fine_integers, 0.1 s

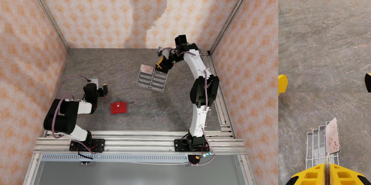R 459 -124 189, 18 68 -71, 94 -32 -7, 6. L 372 289 65, 88 9 -47, 8 -100 -3, 93. Camera -165 1 938, 49 0 -87, 1 -100 0
45919,-12421,18874,-20699,-14353,-7940,635,37183,28920,6457,-26369,-876,-15749,9300

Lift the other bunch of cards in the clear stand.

47442,-12696,18306,-20218,-14202,-7972,504,37192,28926,6486,-26359,-879,-15761,9300
